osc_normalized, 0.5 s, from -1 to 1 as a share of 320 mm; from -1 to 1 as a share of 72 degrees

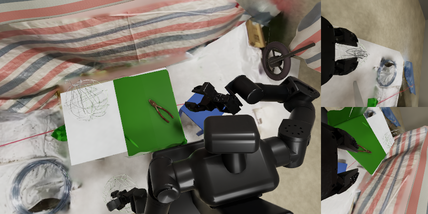R 335 5 216, 49 50 -71, 71 -70 0, 64. L -132 579 -218, -16 59 -79, 97 25 -1, 42. Camera 78 220 1216, 23 -6 -97, -24 -97 0

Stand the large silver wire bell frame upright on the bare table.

[0.000, 0.000, 0.000, 0.000, 0.000, 0.000, -0.58, -0.005, 0.068, 0.363, -0.005, 0.001, -0.010, 1.00]
